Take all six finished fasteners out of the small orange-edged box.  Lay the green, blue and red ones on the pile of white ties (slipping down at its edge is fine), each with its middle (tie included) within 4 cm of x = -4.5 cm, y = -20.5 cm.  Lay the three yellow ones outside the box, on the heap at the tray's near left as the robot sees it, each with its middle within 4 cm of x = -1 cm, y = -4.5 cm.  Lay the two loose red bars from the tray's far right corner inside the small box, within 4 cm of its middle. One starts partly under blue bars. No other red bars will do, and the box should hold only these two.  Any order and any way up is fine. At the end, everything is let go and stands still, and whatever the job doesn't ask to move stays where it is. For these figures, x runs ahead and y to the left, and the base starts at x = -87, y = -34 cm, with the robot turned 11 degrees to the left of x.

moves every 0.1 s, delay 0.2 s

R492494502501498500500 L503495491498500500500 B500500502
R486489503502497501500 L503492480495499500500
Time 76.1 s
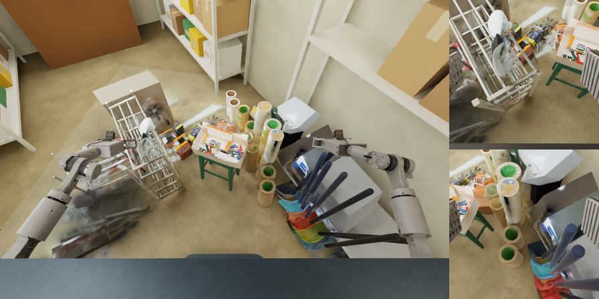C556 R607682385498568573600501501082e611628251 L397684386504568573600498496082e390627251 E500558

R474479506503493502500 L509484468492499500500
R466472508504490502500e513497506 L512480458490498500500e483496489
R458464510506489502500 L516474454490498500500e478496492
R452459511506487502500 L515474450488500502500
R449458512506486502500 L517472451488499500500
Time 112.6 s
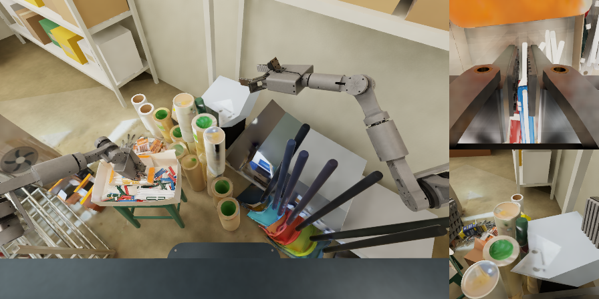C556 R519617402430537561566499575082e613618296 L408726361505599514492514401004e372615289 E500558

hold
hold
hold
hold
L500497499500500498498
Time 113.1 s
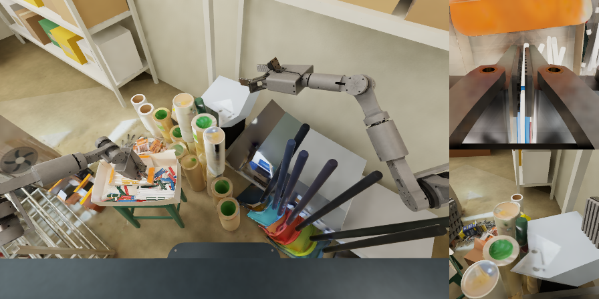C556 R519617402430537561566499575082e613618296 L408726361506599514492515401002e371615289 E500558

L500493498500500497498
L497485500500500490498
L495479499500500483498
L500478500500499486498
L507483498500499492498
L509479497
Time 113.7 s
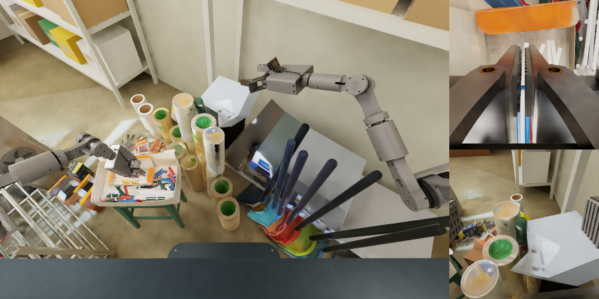C556 R519617402430537561566499575082e613618296 L407718361522596514494516401002e363613286 E500558

L506475494500500501498
L502485497
L500496500
hold
hold
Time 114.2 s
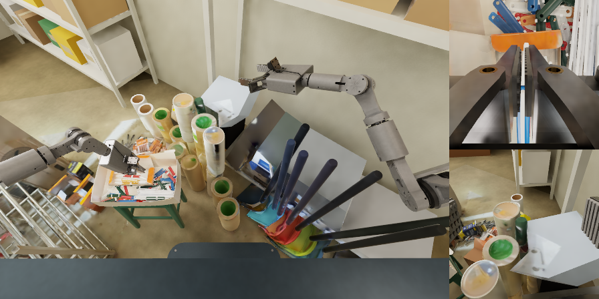C556 R519617402430537561566499575082e613618296 L412709359526595514495516401002e358612283 E500558

hold
L509504489
L518508479
L527510472499500503498
L534511470498500507498
L541511472497501510498
L543511475496501513498
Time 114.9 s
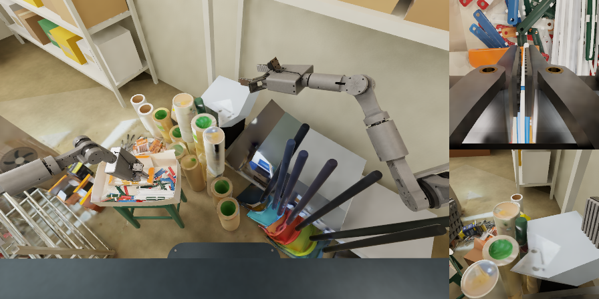C556 R519617402430537561566499575082e613618296 L418712351522597514496516401002e362615280 E500558

L541512480496500513498
L538514484497500511498
L522518491498501506498
L509519499
L501516501
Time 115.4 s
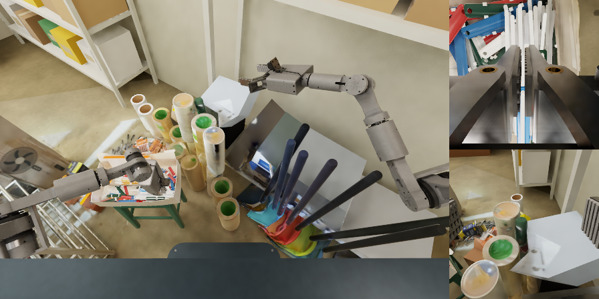C556 R519617402430537561566499575082e613618296 L437719339502600507494507400002e382621284 E500558

L500512501
L500506500500500500516
L500502500500500500516
L500501500500500500514
hold
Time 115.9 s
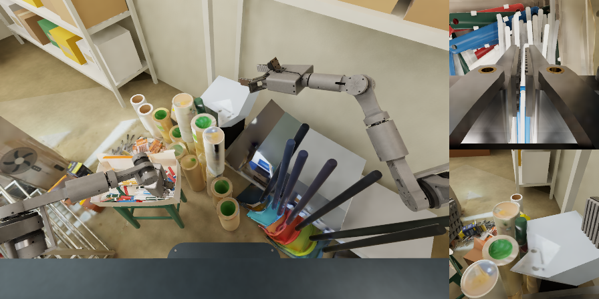C556 R519617402430537561566499575082e613618296 L437725340500600507494507400008e387622284 E500558

hold
hold
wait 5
L498484499
L495467499
L477473507502500498500
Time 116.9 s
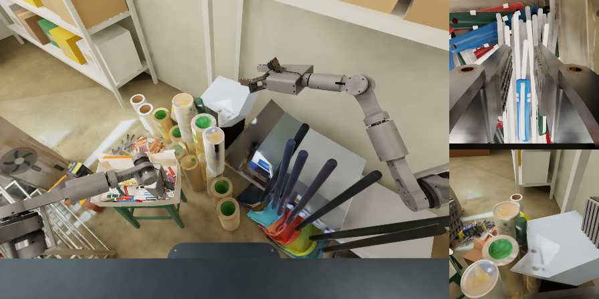C556 R519617402430537561566499575082e613618296 L438724339500600507493507400016e385622284 E500558

L456486515504499498500
L446493517503499499500
L447495518503500498500
L448497523504501499500
L449500525505503499500
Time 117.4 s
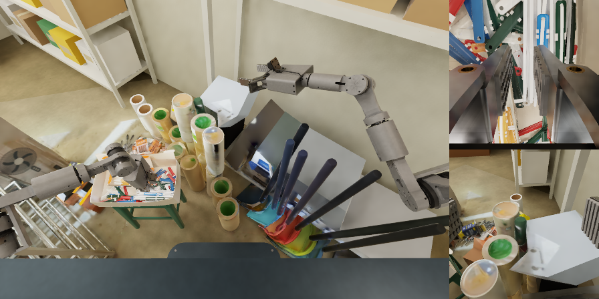C556 R519617402430537561566499575082e613618296 L421714345503599512493512401016e371618282 E500558

L454503526505504499500
L455506526504503500500
L475511519
L493516511
L500515507
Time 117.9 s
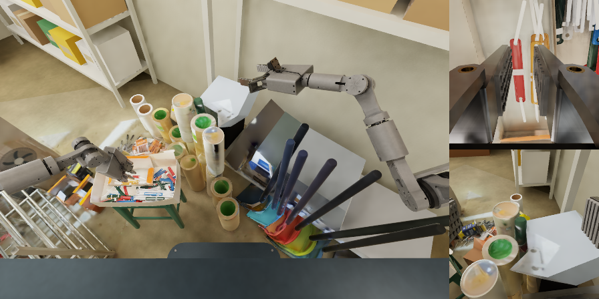C556 R519617402430537561566499575082e613618296 L397716358506598519488519403016e358612281 E500558

L503511506
L501505504
hold
hold
hold
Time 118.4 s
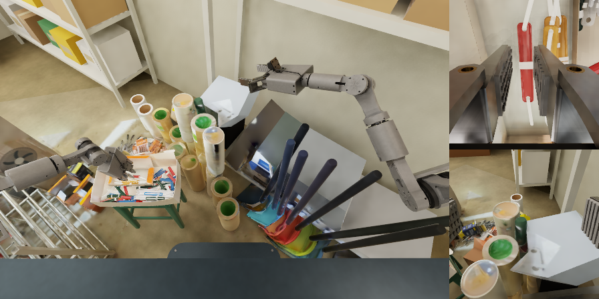C556 R519617402430537561566499575082e613618296 L396721361505598519488519403016e361613284 E500558

L501503500503499499500
L502507501506497499500
L501509500506496499500
L501509499505497499500
L500507499504498499500
L500505499
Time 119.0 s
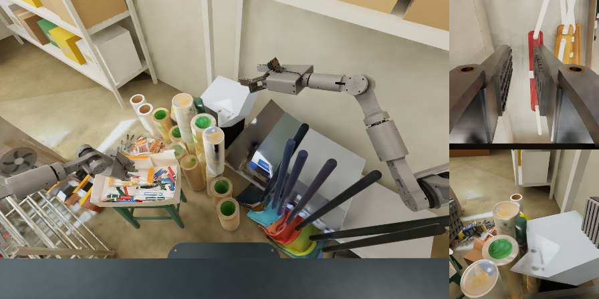C556 R519617402430537561566499575082e613618296 L398723363506596527491528404016e361615280 E500558

L500504500
L501504501
L500504501
L500503500
L500500500
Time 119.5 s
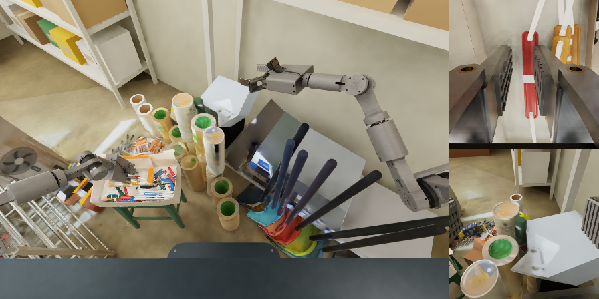C556 R519617402430537561566499575082e613618296 L398725362507595529493530405016e362616277 E500558

L500499501
L500499502
L500500503
L500500503
L500500504
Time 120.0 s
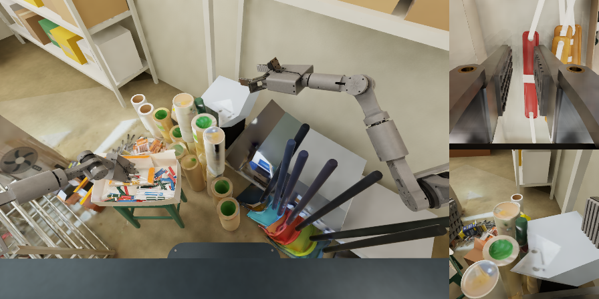C556 R519617402430537561566499575082e613618296 L398725363507595529494530405016e362616278 E500558

L500500504
L500499502
L499499501
L500499500
hold
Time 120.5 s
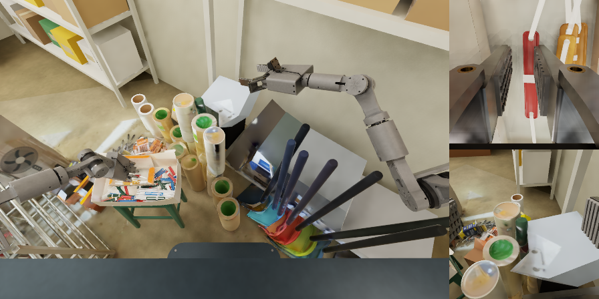C556 R519617402430537561566499575082e613618296 L398725364507595529494529405017e363616279 E500558

hold
hold
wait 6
L500496500
L501491500
L499488493494499500500
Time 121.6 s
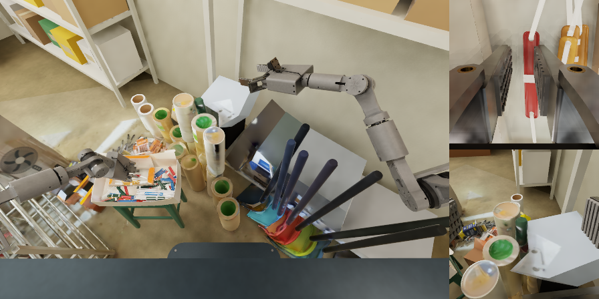C556 R519617402430537561566499575082e613618296 L399725364507595529493530405017e363616279 E500558

L497486487489498501500
L499493497493499500500
L501503507
L500504504
hold
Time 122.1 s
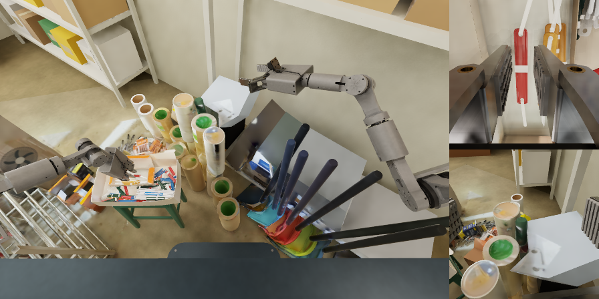C556 R519617402430537561566499575082e613618296 L397720361506598520494520402017e361614283 E500558

hold
hold
hold
L501503501499500501500
L501504501
L502504502
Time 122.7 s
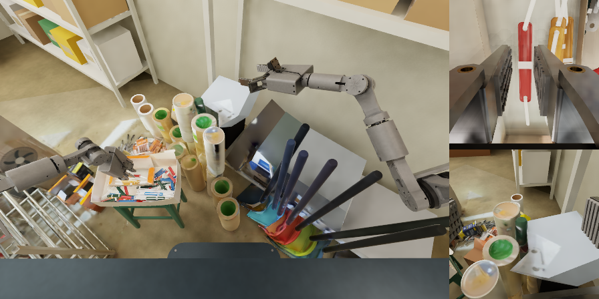C556 R519617402430537561566499575082e613618296 L397721362506598520495520402017e362614284 E500558

L501505501499501500500
L501505500
L502504501
L502504501
L501505501
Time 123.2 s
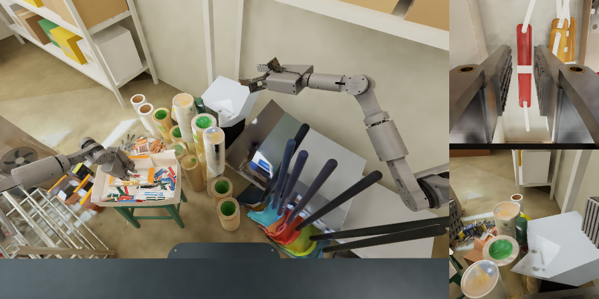C556 R519617402430537561566499575082e613618296 L397723362505598518494518402017e364614285 E500558

L501505501499501500500
L501504501
L501503501
L501502500
L501502500
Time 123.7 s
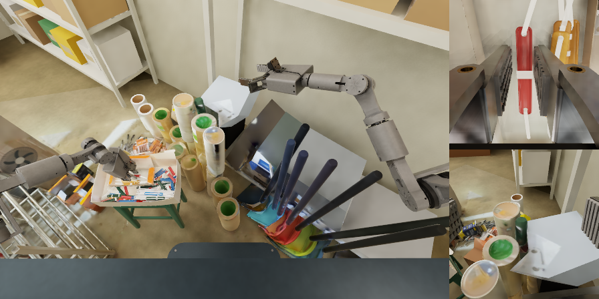C556 R519617402430537561566499575082e613618296 L397725362505598517494517402017e366614286 E500558

L501502501
L500502501
L500502501
L500500500
L500500500
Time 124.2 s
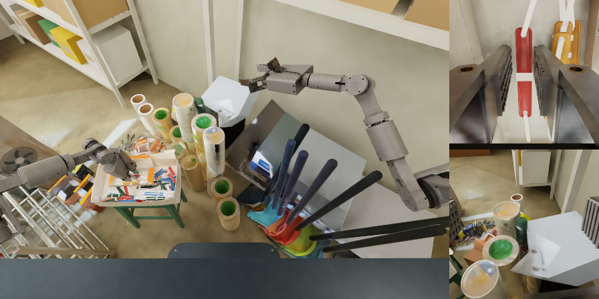C556 R519617402430537561566499575082e613618296 L397726363505598517494517402017e367614287 E500558

hold
hold
L501500500500500500495
L500500500500500500495
hold
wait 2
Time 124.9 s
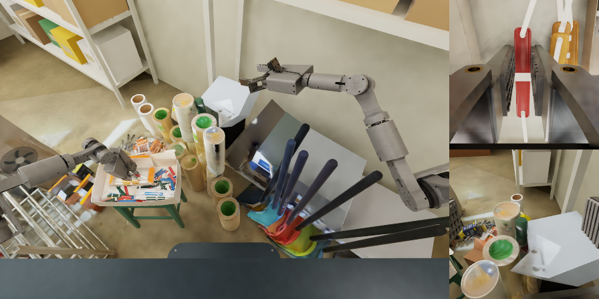C556 R519617402430537561566499575082e613618296 L398726363505598517493517402012e367614287 E500558

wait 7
L501501501
hold
L500501500500500500495
L500501500500500500495
hold
hold
hold
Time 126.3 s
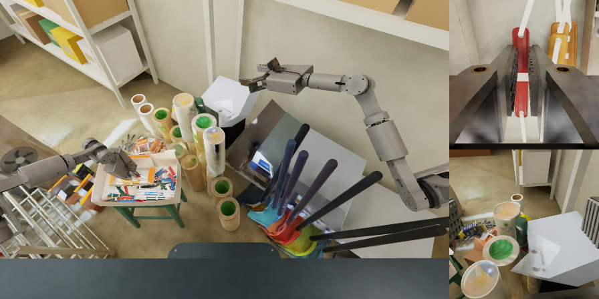C556 R519617402430537561566499575082e613618296 L398726362506598517493517402008e366614287 E500558

hold
L499497500500500498500
L499495499500500497500
L497489499500500490500
L495485499500500483500
L498485499500499486500
L505486498500499492500
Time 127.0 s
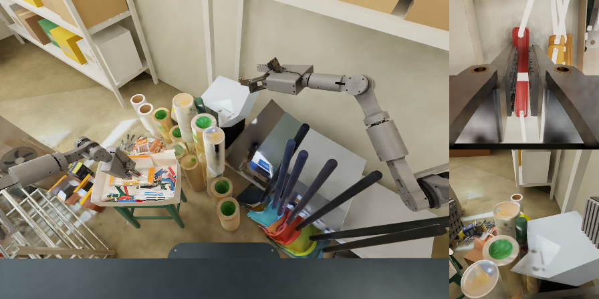C556 R519617402430537561566499575082e613618296 L399723362517597517494518402008e362613285 E500558

L506481496
L505475495500500501500
L502485496
L500496499
hold
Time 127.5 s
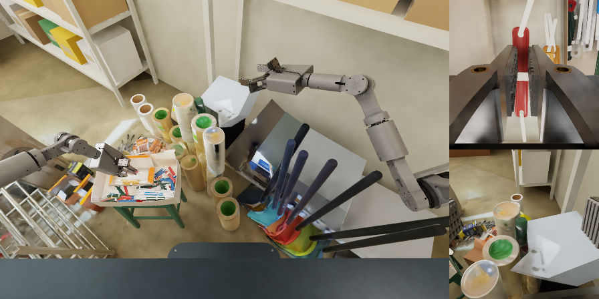C556 R519617402430537561566499575082e613618296 L401713360527595517497518402008e355610281 E500558

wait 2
L508501487
L516502475
L527505468498500504500
L535506468496500509500
L543506472495501511500
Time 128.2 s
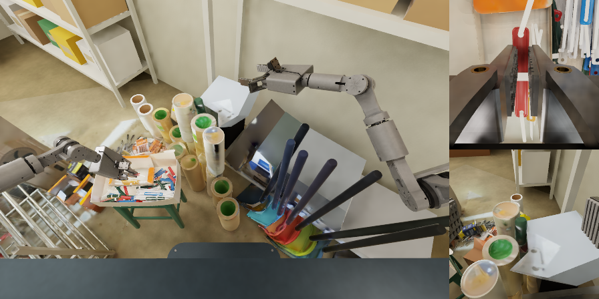C556 R519617402430537561566499575082e613618296 L404713354524596517497518402008e355612278 E500558

L545506475494501512500
L544508479495501511500
L542511481496501510500
L525517489497501506500
L511520498
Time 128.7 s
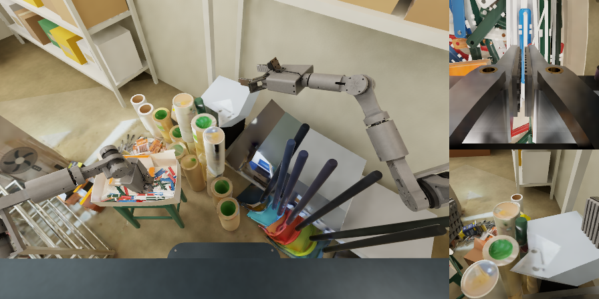C556 R519617402430537561566499575082e613618296 L424717340504600507495507400002e371619281 E500558

L500500500
L500500500
L501505502
L500503500
hold
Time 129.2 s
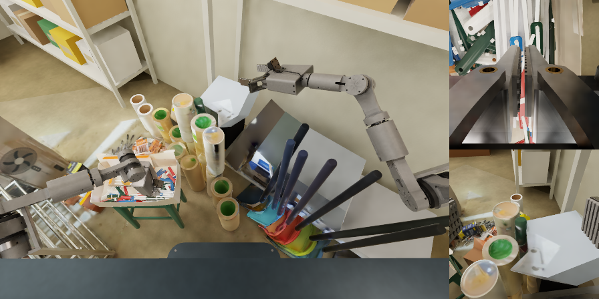C556 R519617402430537561566499575082e613618296 L428721339500600506494506400002e378621283 E500558

hold
hold
hold
L483497500500497500516
L465493500499494500516
L456494499499494500512
